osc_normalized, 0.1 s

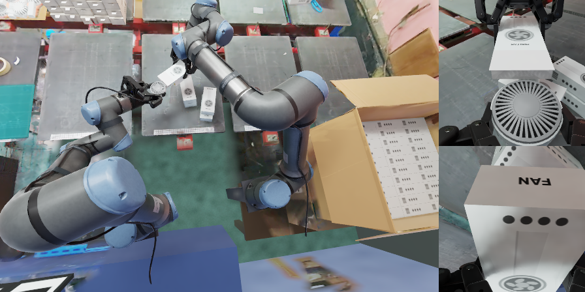R 635 -13 197, -33 47 -82, -82 -57 1, 68. L 561 92 198, 50 -71 -50, -82 -58 1, 62. Camera 79 3 986, 21 -15 -97, -22 -97 11

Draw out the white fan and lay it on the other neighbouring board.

[0.000, 0.000, 0.000, 0.000, 0.000, 0.000, 0.36, -0.012, 0.017, -0.002, 0.000, 0.000, 0.000, 0.50]
